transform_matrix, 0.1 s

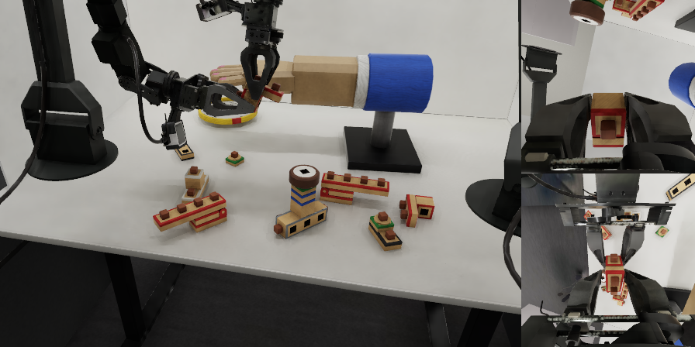R 213 68 238, -25 8 -97, 97 5 -24, 41. L 206 90 206, 0 -98 -21, 97 5 -25, 31. Camera -451 -73 476, 84 17 -52, 20 -98 0
right matrix: -0.031 0.968 -0.247 0.213 0.996 0.051 0.075 0.068 0.085 -0.244 -0.966 0.238; gripper: 0.041
left matrix: -0.251 0.968 -0.003 0.206 0.204 0.050 -0.978 0.090 -0.946 -0.246 -0.210 0.206; gripper: 0.031

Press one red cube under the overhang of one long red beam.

right matrix: -0.034 0.967 -0.252 0.212 0.996 0.052 0.066 0.069 0.077 -0.249 -0.966 0.228; gripper: 0.042
left gripper: 0.000
